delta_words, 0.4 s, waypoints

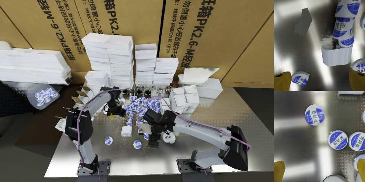R 57 686 237, -31 95 0, 5 2 100, 92. L -158 714 383, 16 97 -18, 97 -19 -17, 72. Camera 826, -2 75 66, 100 3 0

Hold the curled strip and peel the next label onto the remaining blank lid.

R right 12 up 26 tipaway 1 cw 1 tipleft 6 open 1 L left 58 up 33 near 34 tipaway 5 ccw 3 tipleft 1 open 14
